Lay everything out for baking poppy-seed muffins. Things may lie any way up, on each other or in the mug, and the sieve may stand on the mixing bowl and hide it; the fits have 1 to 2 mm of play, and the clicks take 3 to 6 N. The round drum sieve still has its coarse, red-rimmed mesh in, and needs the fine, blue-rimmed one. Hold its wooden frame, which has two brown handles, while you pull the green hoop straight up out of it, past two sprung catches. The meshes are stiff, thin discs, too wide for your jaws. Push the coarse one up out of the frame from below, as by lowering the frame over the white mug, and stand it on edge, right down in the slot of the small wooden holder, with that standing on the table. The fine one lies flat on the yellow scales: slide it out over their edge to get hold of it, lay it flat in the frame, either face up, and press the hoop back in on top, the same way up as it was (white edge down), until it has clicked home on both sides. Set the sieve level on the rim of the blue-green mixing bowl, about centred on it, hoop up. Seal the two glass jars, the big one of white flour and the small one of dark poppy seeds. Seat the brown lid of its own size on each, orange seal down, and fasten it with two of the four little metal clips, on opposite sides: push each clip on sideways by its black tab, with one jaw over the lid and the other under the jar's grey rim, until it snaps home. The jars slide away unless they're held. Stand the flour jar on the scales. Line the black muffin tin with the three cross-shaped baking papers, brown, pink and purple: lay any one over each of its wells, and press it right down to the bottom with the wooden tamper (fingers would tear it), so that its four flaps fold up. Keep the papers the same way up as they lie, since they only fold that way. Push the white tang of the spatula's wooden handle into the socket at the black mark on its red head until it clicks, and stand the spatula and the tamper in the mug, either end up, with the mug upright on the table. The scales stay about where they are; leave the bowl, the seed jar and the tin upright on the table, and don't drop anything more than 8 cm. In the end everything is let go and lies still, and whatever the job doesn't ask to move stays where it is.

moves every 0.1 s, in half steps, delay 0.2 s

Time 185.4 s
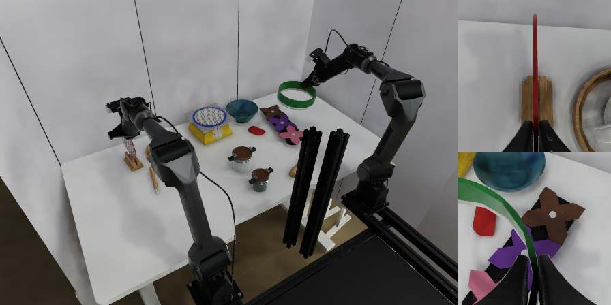C541 R573657525442571540556500583006 L414673465466581547581499558003

hold
L505500503
L508498505
L507498504
L505498503
L505500503
L505500503
L505500503
L505500503
L503500502
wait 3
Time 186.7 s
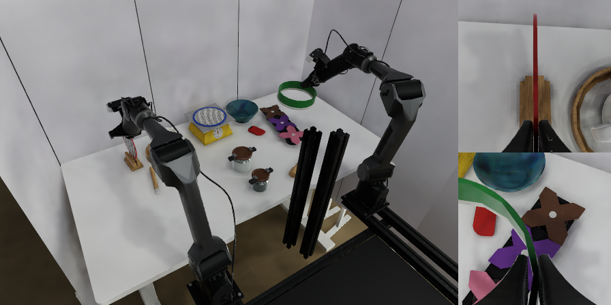C541 R573657525442571540556500583006 L415673465467581548582500558003

L498500499
L497500498502500501500
L497506498
L497512498
L497514498
L496514500
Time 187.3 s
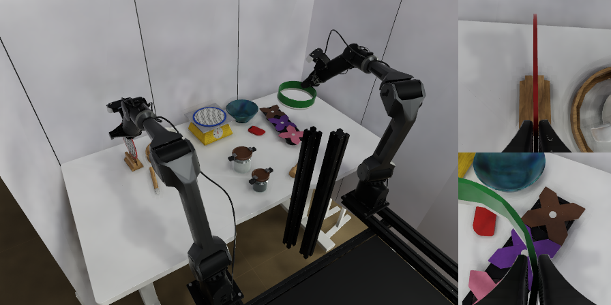C541 R573657525442571540556500583006 L415674465467581547581499558003

L494514499
L495514497
L495516497
L495518497
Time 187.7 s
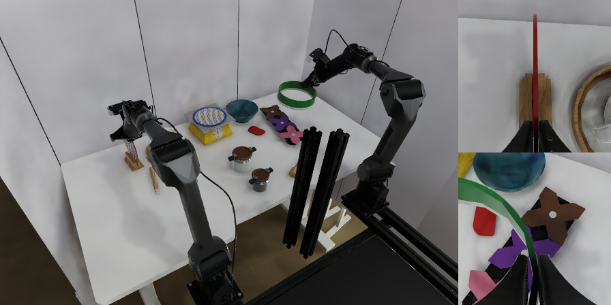C541 R573657525442571540556500583006 L415676466467581548582499558003

L494514499
L494516499
L494516499
L495518497
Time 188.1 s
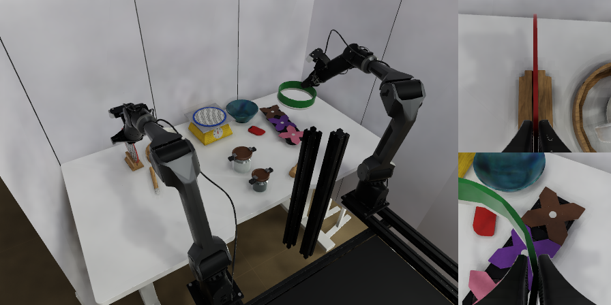C541 R573657525442571540556500583006 L415679466467581548582499558003

L495514497
L495510497
L494506499
L494506499
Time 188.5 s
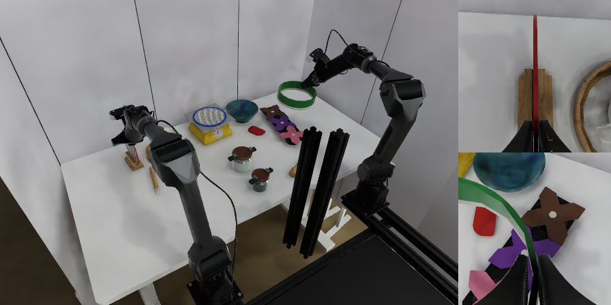C541 R573657525442571540556500583006 L415680465467581548582499558003

L495506497
L495506497
L495504497
L497502498
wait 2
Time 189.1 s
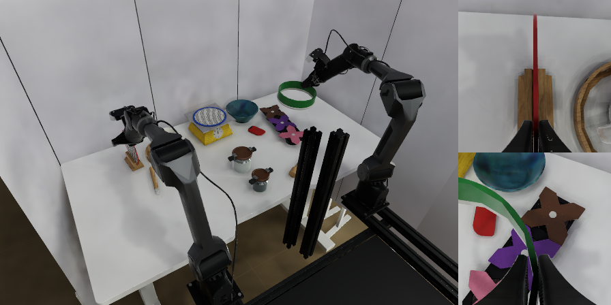C541 R573657525442571540556500583006 L415681466466581548582499558003

L500502500500500500522
L502504501500500500522
L502502501498500499513
hold
L512482489
L521462478
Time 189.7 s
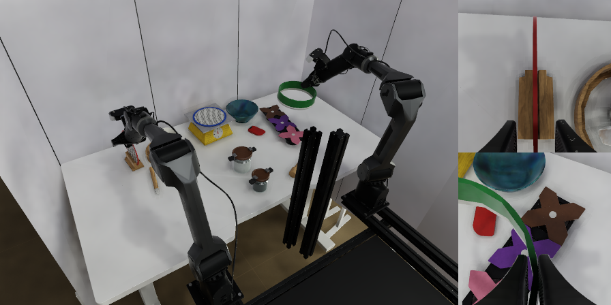C541 R573657525442571540556500583006 L415681466466581549582499558024

L526446469
L529440464
L544432501504510500514
L558426536510520499514
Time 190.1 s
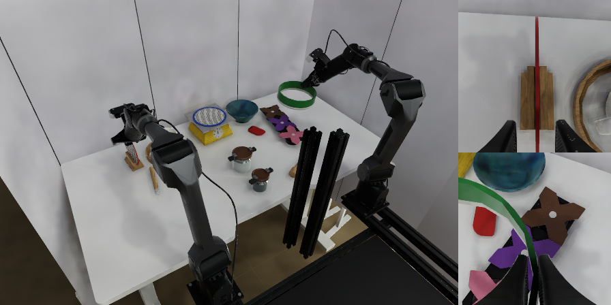C541 R573657525442571540556500583006 L416676463466581548581499558024

L567440563514528500514
L571454571518530502508
L570472572516530501500
L568484576518528502508
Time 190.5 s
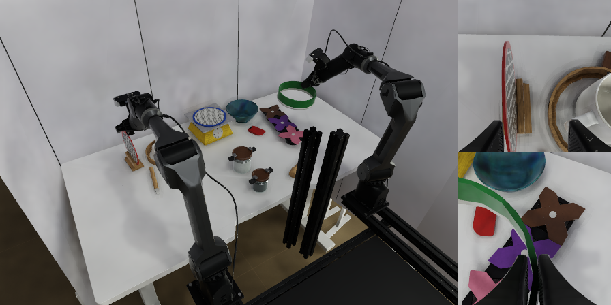C541 R573657525442571540556500583006 L423666468470577556586497551042

L566488579519528500508
L564492578519528500500
L566494576518530502507
L566494576520530503506
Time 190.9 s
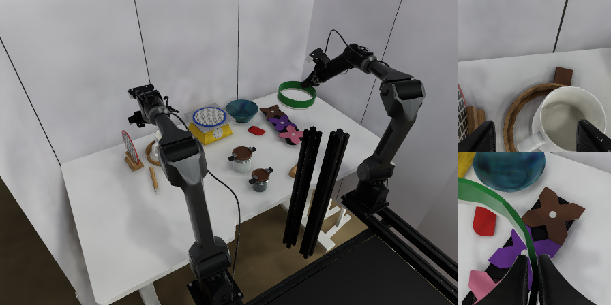C541 R573657525442571540556500583006 L433665479479572566592493537051

L566494576520530503500
L566498576521528501507
L567500577521528501507
L567502575520528503500
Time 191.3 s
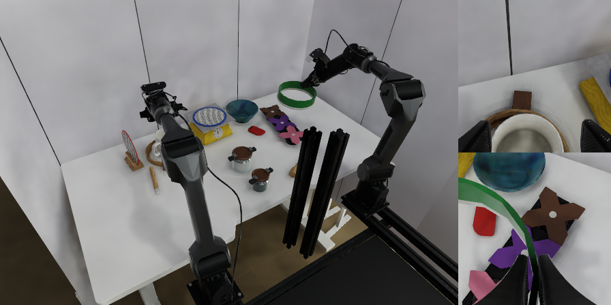C541 R573657525442571540556500583006 L443666492491564576597490520060

L567504575520528503507
L568506573520528503507
L566506572518528502500
L565512569518528502500
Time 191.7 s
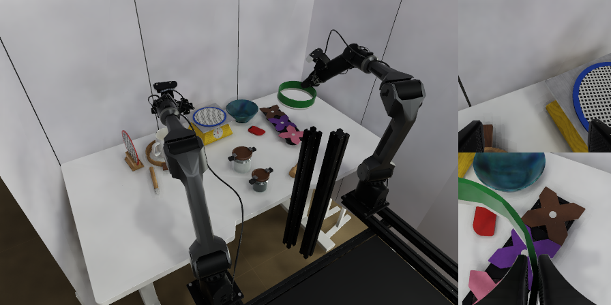C541 R573657525442571540556500583006 L451669502500557582599490507068

L564514568519528500500
L561516561516526501500
L548508544513518501500
L541510533512514500500
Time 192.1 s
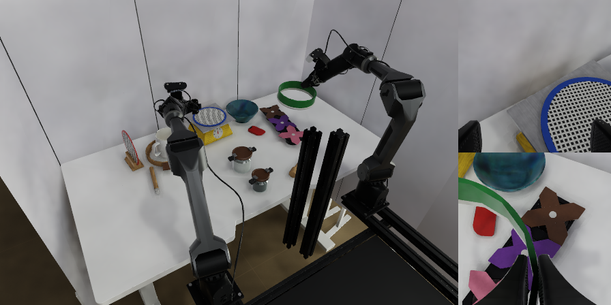C541 R573657525442571540556500583006 L460674515513549586599490490070

L535512527509512501500
L529512525509512501500
L527512521507510500500
L526506519507510500500
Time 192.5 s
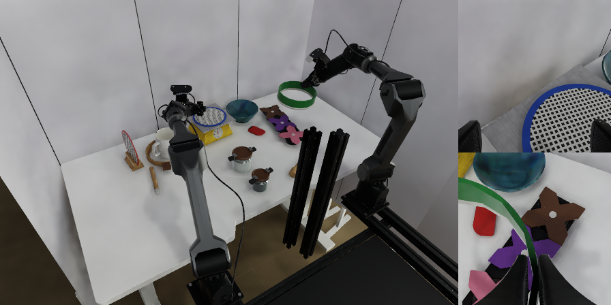C541 R573657525442571540556500583006 L464678519518546587598491485070

L525502516507508500500
L525500513506508499500
L525500513506508499500
L525500513506508499500
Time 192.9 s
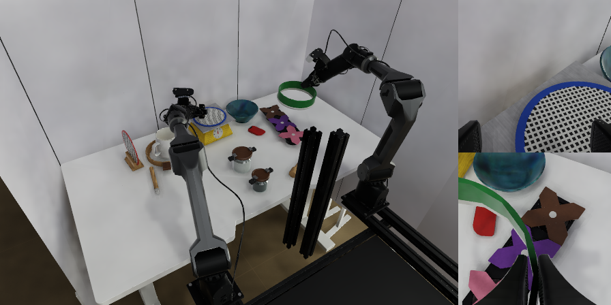C541 R573657525442571540556500583006 L466682521520544587598491482070

L523498512504508500500
L521494508504506500500
L520490506503506499500
L518488504503506499500
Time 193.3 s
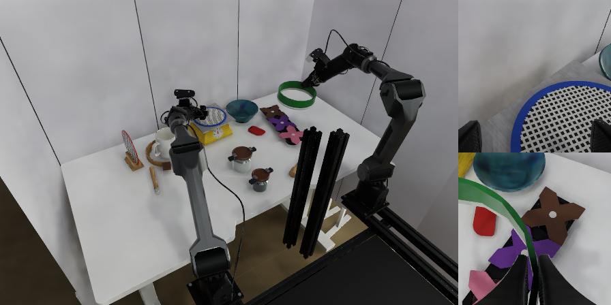C541 R573657525442571540556500583006 L466684522521543587598492480070

L518488504
L518490502
L516492501
L512494500
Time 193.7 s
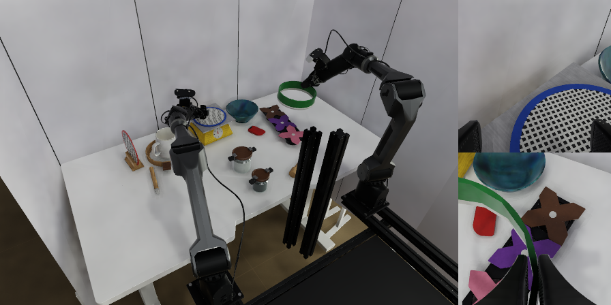C541 R573657525442571540556500583006 L467683523522543588598492480070

L507496500
L503498499
hold
hold
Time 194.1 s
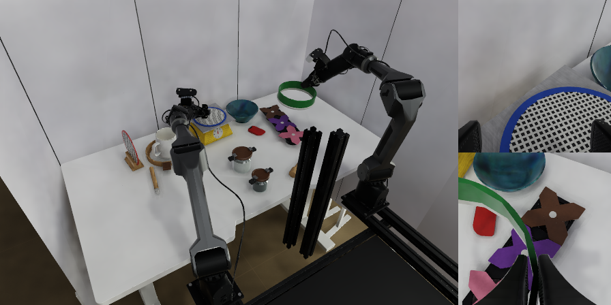C541 R573657525442571540556500583006 L469682523524542587597492478070

hold
L501504503
L501510506
L502512508
L501516510
L501516510
